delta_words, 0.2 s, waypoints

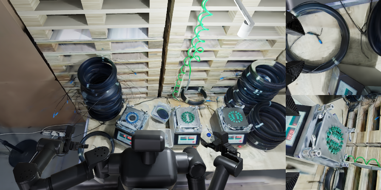R 462 1188 466, -32 58 75, 92 2 38, 105. L -440 1260 411, 31 90 29, 94 -25 -24, 52. Camera 1518, 0 82 57, 100 0 0

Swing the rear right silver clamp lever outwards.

L right 30 up 24 away 24 tipaway 2 cw 8 tipleft 1 open 1
